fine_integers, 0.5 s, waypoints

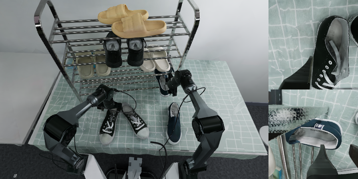R 426 -199 175, 32 8 -94, -92 -22 -33, 48. L 285 153 108, 6 0 -100, -7 -100 -1, 89. Camera -113 10 907, 57 1 -82, 5 -100 3
42579,-19912,17520,-22433,17700,-2982,4774,28476,15252,10845,-31348,1123,-1006,8938

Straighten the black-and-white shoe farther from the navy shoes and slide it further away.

42581,-19927,17526,-22439,17702,-2995,4804,29084,15341,2864,-31337,1163,-874,8971
